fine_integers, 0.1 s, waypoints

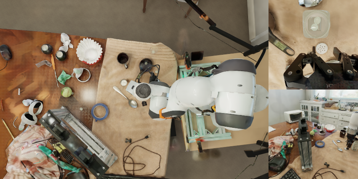R 357 -74 34, -1 0 -100, -16 99 0, 56. Camera 401 -13 1252, 0 -8 -100, -100 9 -1
35691,-7450,3376,2542,-31226,-9,5641

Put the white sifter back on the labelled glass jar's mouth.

36165,-7630,1401,2796,-31247,23,5680
